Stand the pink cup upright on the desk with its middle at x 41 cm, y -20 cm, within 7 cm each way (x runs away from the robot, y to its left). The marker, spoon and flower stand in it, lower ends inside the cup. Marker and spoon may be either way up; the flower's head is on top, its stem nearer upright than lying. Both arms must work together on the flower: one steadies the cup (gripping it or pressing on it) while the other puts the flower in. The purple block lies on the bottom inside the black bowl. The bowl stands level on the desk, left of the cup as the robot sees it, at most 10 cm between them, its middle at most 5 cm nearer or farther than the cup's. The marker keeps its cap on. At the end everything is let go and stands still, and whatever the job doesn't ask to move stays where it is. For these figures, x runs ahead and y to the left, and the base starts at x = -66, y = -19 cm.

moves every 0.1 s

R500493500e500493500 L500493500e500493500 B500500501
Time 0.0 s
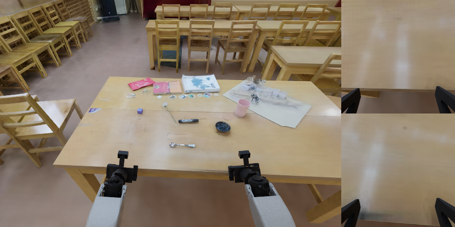C542 R583686360506564577599488502089e577651209 L443685360492562578599514499089e450651209 E500542

R499488498e501486499 L497483500e500486500
R499482498e501480499 L497477500e500480500
R500479499e501477499 L499476500e500477500
R500478499e501477500 L499476500e500477500
R501478499e501477499 L498475500e499477500
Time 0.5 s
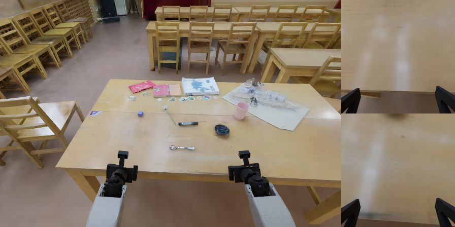C542 R583689361506564577599488503089e577655210 L442689360491563578599514499089e451655209 E500542

R500478499e501477499 L498476500e500477500
R500478499e501477499 L498476500e500477500
R500478499e500477499 L498476500e500477500
R500478499e500477499 L498475500e499477500
R500478499e501477499 L498475500e500477500
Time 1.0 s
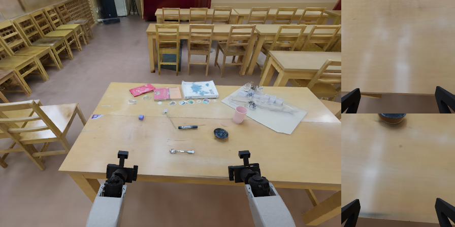C543 R582685364506564577599488503089e576651213 L442684364492563578599514499089e450651213 E500542

R500478499e501477499 L499476500e500477500
R500478499e501477499 L499476500e500477500
R500478499e501477499 L499476500e500477500
R500478499e501476499 L499476500e500477500
R500478499e501476499 L499476500e500476500
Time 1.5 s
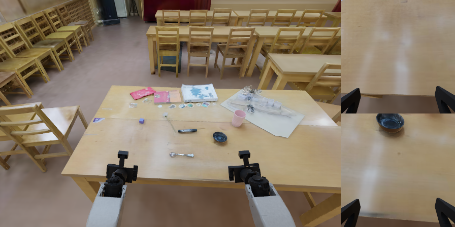C542 R584688360506564577599488502089e578654210 L444688361492563578599514499089e452654210 E500542

R500478499e500477499 L499476500e500477500
R500477499e500477499 L499476500e499477500
R500477499e500477499 L500477500e500477500
R500477500e501477500 L499476500e500477500
R500480500e500479500 L499478500e500479500
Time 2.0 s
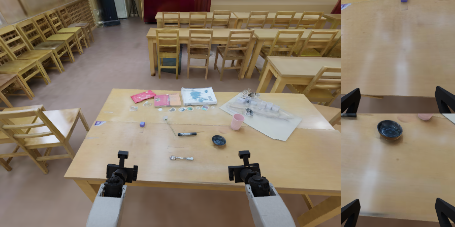C543 R584688355506564577599488502089e578655204 L444688355492563578599514499089e451655204 E500542

R500486500e500486500 L499485500e499486500
R500493499e500492499 L500492500e500492500
R500497499e501496499 L499496500e500496500
Re500498499 L499497500e500498500
Re500498500 L499498500e499498500
L499498500
L499498500
L499498500
L500498500
L500498500
hold
hold
hold
L500498500
L500498500
L500498500
L500498501
hold
hold
L500498500
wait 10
B505499501
B509498500
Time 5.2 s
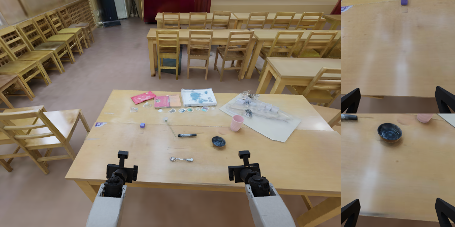C542 R584691359507564577599488501089e577657209 L444690360493562578599514498089e450657209 E500542

B514497500
B518495500
B519494500
B519494500
B519494500
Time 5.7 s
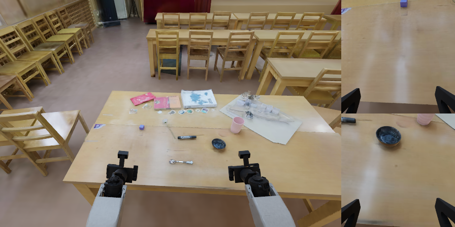C542 R583688363506564577599488502089e577654212 L443688363492563578599514499089e451654212 E500542

B519494500
B519494500
B519494500
B520494500
B520494500
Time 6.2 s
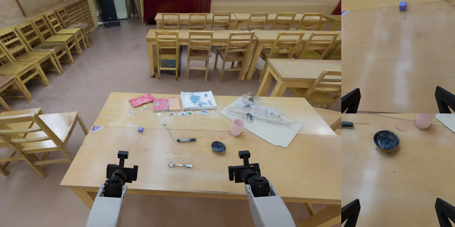C542 R587692359506564577599488502089e580658209 L447692360492563578599514498089e454658209 E500542

B520493500
B519493500
B519493500
B519494500
B519494500
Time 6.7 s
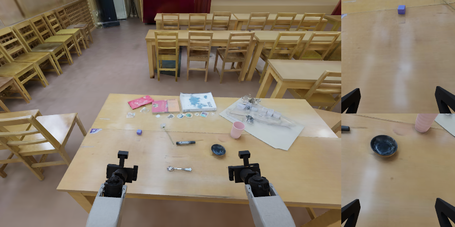C543 R582689361506564577599488503089e577655210 L442688361492562578599514499089e450655210 E500542

B519494500
B519494500
B519494500
B519494500
B520494500
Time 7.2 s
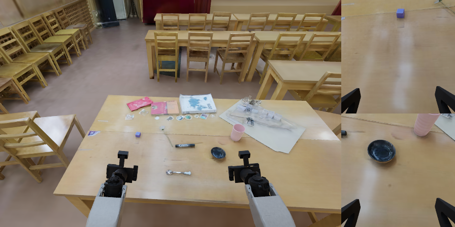C542 R584690359506564577599488502089e577656209 L443689360492562578599514499089e451656209 E500542

B520494500
B520494500
B519493500
B519493500
B519493500
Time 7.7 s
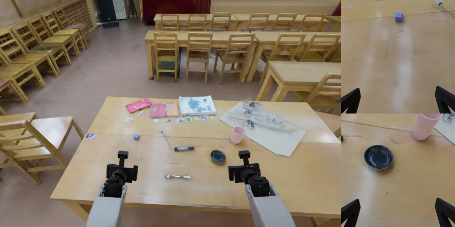C542 R588688360506564577599488503089e582654209 L448688360492562578599514499089e456654209 E500542

B519494500
B519494500
B519494500
B519494500
B520494500
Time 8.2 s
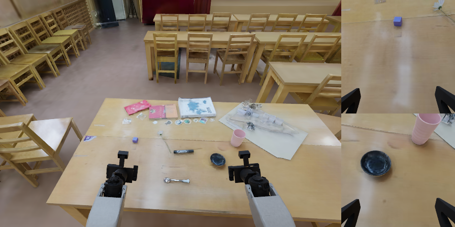C542 R582690360507564577599488502089e575656210 L442689362493562578599514498089e449656211 E500542

B520494500
B520494500
B519494500
B519494500
B519494500
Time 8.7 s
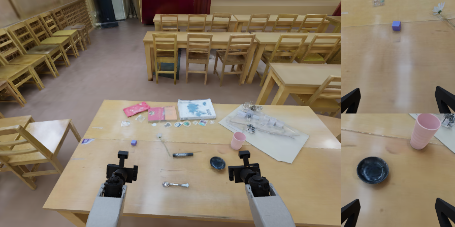C542 R587687363506564577599488502089e581654213 L447687364492562578599514499089e455653213 E500542

B519494500
B519493500
B519493500
B519493500
B520494500
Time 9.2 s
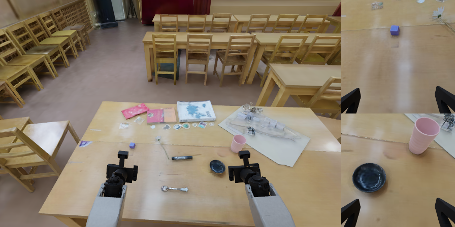C542 R585688360506564577599488503089e580654210 L445688360492562578599514499089e454654209 E500542

B520494500
B520494500
B519494500
B519494500
B519494501
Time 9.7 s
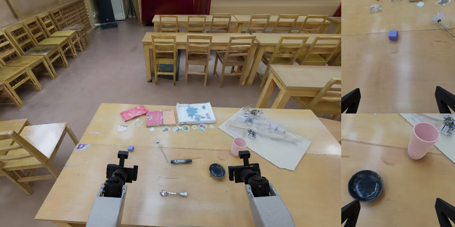C542 R585689363506564577599488502089e578655213 L445689364492562578599514499089e452655213 E500542

B519494500
B519494500
B519493500
B519493500
B519493500
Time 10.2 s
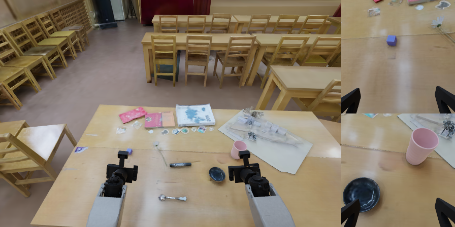C542 R584688362506564577599488502089e577654211 L444688363492562578599514498089e451654212 E500542

B520494500
B520494500
B520494500
B519494500
B519494500
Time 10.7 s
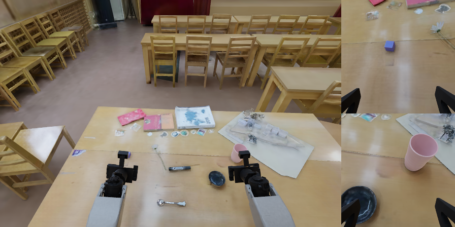C542 R584689358506564577599488503089e578655207 L444689358492562578599514499089e452655207 E500542

B519494500
B519494500
B519494500
B519494500
B519494500
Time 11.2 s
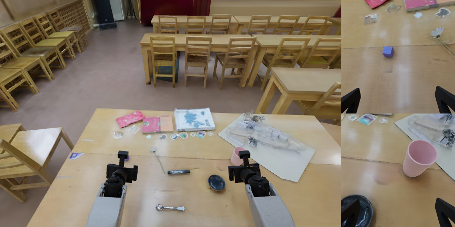C543 R580687357505564577599488504089e576653207 L440686355491562578599514500089e450653205 E500542

B519494500
B519493500
B519493500
B520493500
B520494500
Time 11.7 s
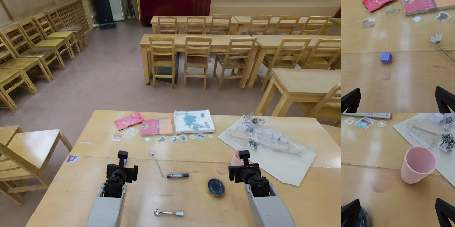C542 R581691361505564577599488503089e576657210 L441691360491562578599514500089e450657209 E500542

B520494500
B519494500
B519494500
B519494500
B519494500
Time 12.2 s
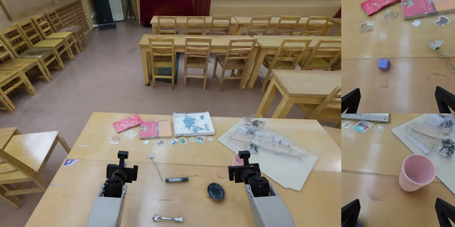C542 R582687360506564577599488502089e576653210 L442687360492562578599514499089e450653209 E500542

B519494500
B519494500
B519494500
B519494500
B520493500
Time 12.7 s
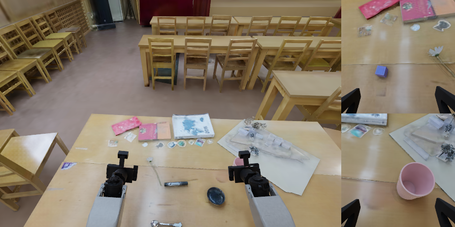C542 R587689358506564577599488502089e581655208 L447688358492562578599514499089e454655207 E500542

B520493500
B520493500
B520494500
B519494500
B519494500
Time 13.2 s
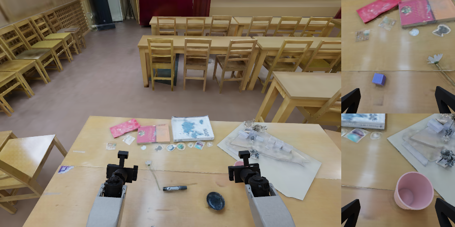C542 R584690360506564577599488502089e578656210 L444689361492562578599514499089e451656210 E500542

B519494500
B519494500
B519494500
B519494500
B519494500
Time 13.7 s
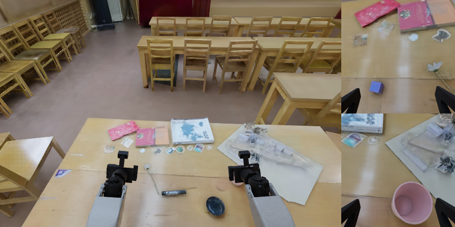C543 R584691360506564577599488503089e578657210 L443690360492562578599514499089e452657209 E500542

B519494500
B519493500
B519493500
B520493500
B520494500
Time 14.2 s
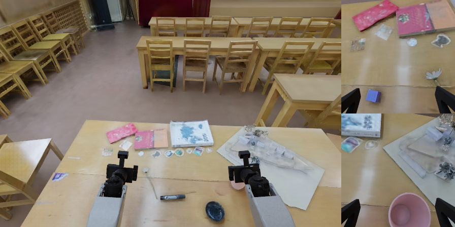C542 R583690361506564577599488502089e576656210 L443690362492562578599514498089e450656211 E500542

B520494500
B515495500
B509496500
B505497500
hold
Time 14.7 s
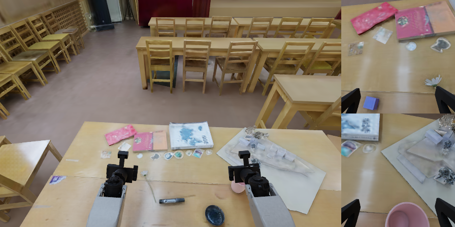C543 R579692361507564577599488502089e572658210 L439692362493562578599514498089e446658211 E500544

hold
hold
hold
E500604
E500604
E500561
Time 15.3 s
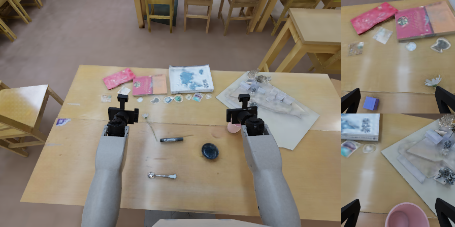C561 R582685360505564577599488503089e577651209 L442685359491562578599514500089e451651208 E500561

E500511
hold
hold
R501502495504500501500 L505500499498503500500
R501506490507500502500 L510502497497505500500
R502519473513499504500 L519507493493511500495
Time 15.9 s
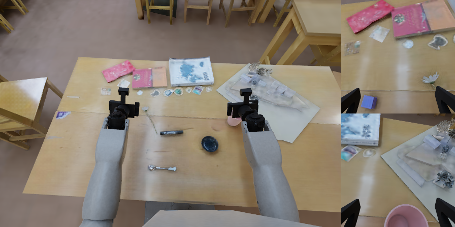C563 R583684359504556583599489503089e577651205 L445686358495565576599514494089e449650208 E500563

R502529461518499506500 L527510490490515500495
R503541449519500507500 L533512487487520501491
R502536459510500505500 L517505494492513502494
R500533461510500505500 L518505495491514503500
R501515478509500503500 L510504497494509502500
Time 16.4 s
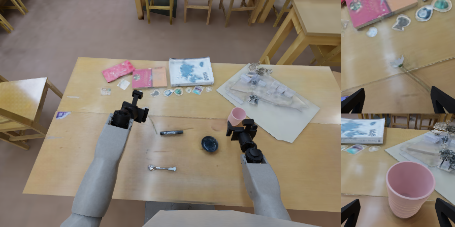C563 R584700340499534594600496502089e576648186 L461690352515577562593510465079e436648212 E500563

R503517480509501503500 L522508493491515503495
R502524476509501503500 L528513490488519506495
R502522482506501503500 L537520484485524508491
R500516491 L531512492488523509494
R501506497 L530510495489524511491
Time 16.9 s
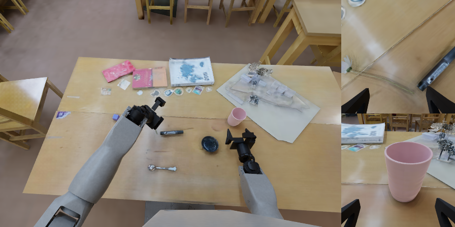C563 R585708332499525597600499501089e574647182 L480699344527590535572506431067e425643225 E500563

L531511495489523512495
R500496502 L544516489488525513492e521497539
R499496502 L559521480486529512495e513490548
R500497502 L551516486489528514491e511486552
R500497501 L540512497493527516494e516484555
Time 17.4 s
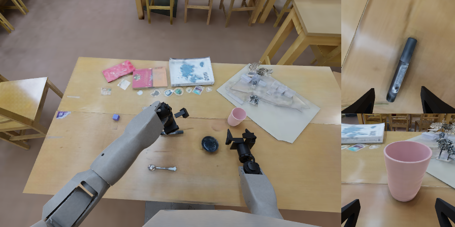C563 R585708333499524597600500501089e574647182 L500708335517598507536501407053e431642241 E500563

L535509500495525516493e521486549
L536509498496523514500e527488541
L531504499498516508500
L519501500499509504500
L502501502499503503500
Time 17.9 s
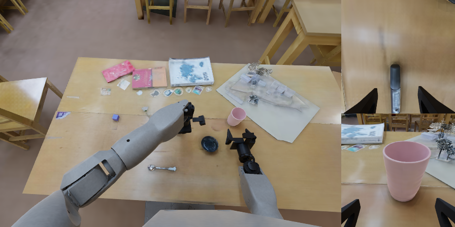C563 R585708333499524597600500501089e574647183 L514711333502600500507500400048e439638256 E500563

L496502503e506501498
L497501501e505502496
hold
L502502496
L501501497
